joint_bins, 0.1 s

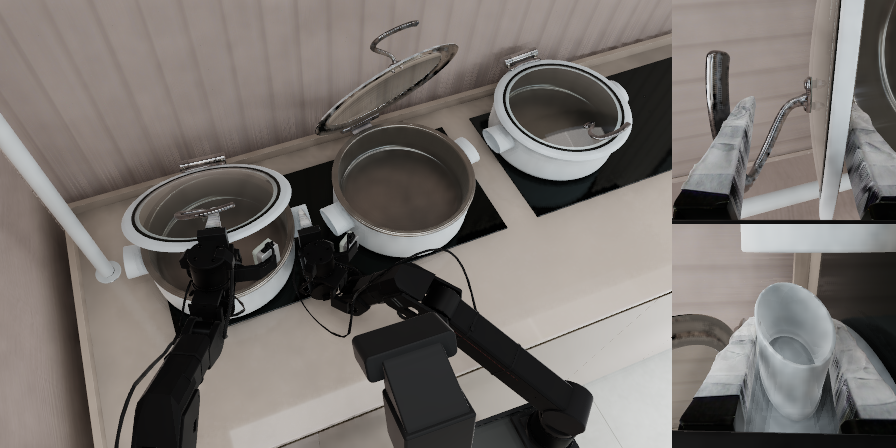R joints 43 151 -101 -49 -47 90, 544 5 78, 99 -6 -14, -14 0 -99, 42. L joints -24 95 -64 -22 13 89, 455 181 286, 95 -18 -25, -25 5 -97, 51. Camera -111 148 1120, 51 -17 -84, -32 -95 0

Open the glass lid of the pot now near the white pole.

128 128 128 128 128 128 0 130 132 120 124 126 130 131
